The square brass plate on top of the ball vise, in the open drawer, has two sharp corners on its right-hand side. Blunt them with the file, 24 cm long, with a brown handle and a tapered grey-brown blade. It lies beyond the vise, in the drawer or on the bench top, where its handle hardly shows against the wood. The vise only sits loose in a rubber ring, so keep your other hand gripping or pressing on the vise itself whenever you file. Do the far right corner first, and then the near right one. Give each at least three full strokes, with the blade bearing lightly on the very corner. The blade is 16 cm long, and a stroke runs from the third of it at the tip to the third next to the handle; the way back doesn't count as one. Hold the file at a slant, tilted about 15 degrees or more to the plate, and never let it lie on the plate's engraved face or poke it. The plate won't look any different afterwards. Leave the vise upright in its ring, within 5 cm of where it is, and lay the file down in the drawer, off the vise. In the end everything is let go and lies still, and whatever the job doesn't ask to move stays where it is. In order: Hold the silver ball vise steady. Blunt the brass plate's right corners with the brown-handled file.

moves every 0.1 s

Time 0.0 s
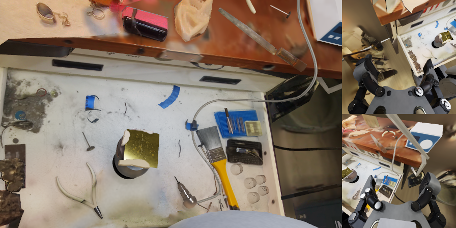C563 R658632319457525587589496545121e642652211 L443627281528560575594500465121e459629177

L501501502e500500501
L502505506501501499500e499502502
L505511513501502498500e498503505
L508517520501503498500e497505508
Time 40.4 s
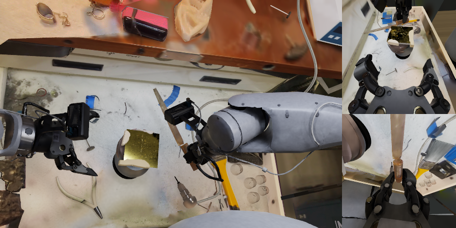C563 R582697293502600494585502552020e644588291 L523685295594535504505499400120e433616237

R491525499496505499490
R491524500e479507507
R491522500e477502508
R495517501
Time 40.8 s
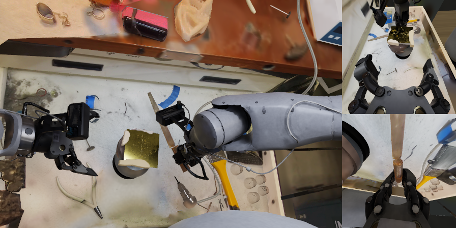C563 R579705294502600492587503550020e637592293 L523685295594535504505499400120e433616237

R495513501500500499490
R496512498
R496510497e483495505
R498506497e483489505
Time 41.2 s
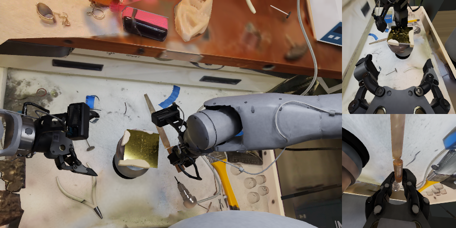C563 R578710294502600491587503549020e633592295 L523685295594535504505499400120e433616237

R500504501
R500505501
R499507498e487494503
R499506496e484491503
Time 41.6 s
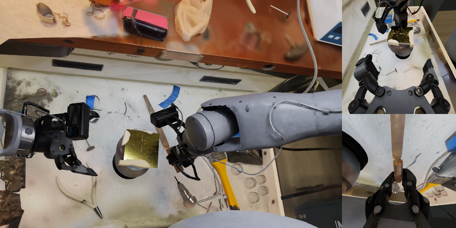C563 R578712294502600491587503549020e629590296 L523685295594535504505499400120e433616237

R500504500
R500503501
R500502499
R499502497e492495501
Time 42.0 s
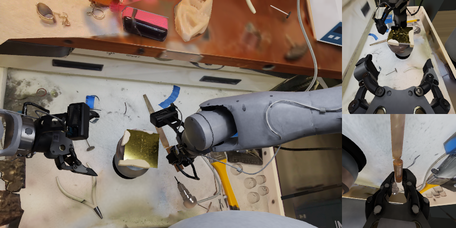C563 R578713294502600492587502549020e627589296 L523685295594535504505499400120e433616237

R499501497e492495501
hold
hold
hold
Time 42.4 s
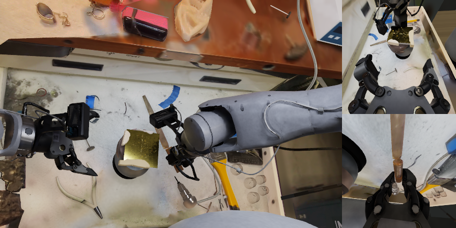C563 R578713294503600492587502550020e625588296 L523685295594535504505499400120e433616237

hold
R500500499499501500526
R500501500500501500526
R500501501500500500522
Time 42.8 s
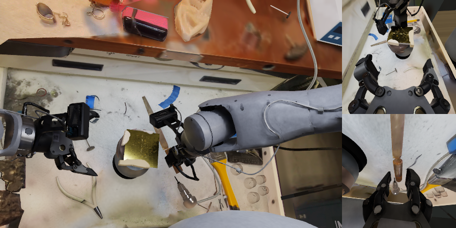C563 R578713294502600491587502549042e625588296 L523685295594535504505499400120e433616237

R500500500500500500506
hold
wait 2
R501490500
R501480499
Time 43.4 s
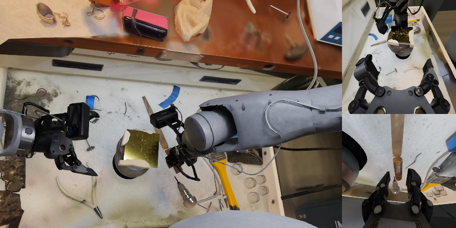C563 R578710294503600491587502549045e626585296 L523685295594535504505499400120e433616237

R502464499
R502453498e509458494
R506448497e513454491
R511449496
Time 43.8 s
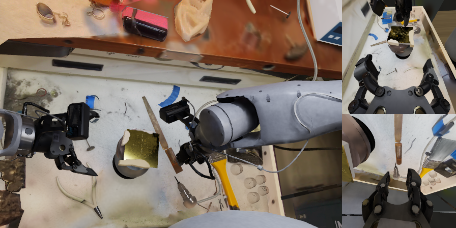C563 R580693292503600491587502549045e630572294 L523685295594535504505499400120e433616237

R508469497
R501488501
hold
hold
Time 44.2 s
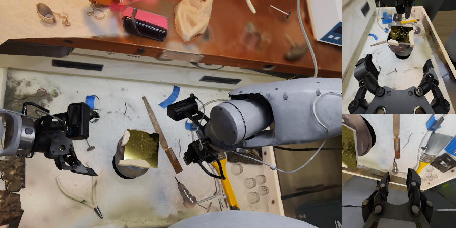C563 R581688291502600491587502549045e633567292 L523685295594535504505499400120e433616237

hold
hold
hold
hold
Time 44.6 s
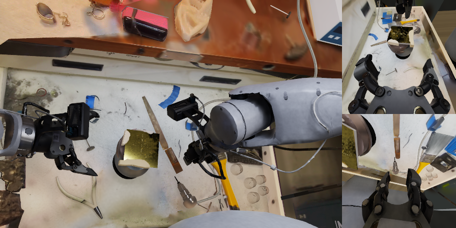C563 R581688291502600491587502549045e633567292 L523685295594535504505499400120e433616237

hold
hold
hold
hold
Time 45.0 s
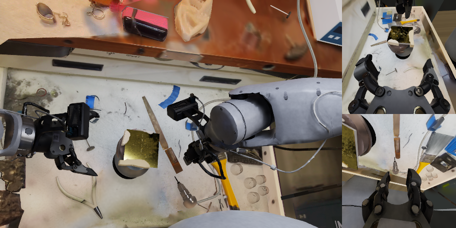C563 R581688291502600491587502549045e633567292 L523685295594535504505499400120e433616237

hold
hold
hold
hold
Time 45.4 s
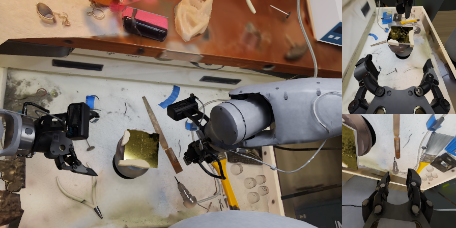C563 R581688291502600491587502549045e633567292 L523685295594535504505499400120e433616237

done
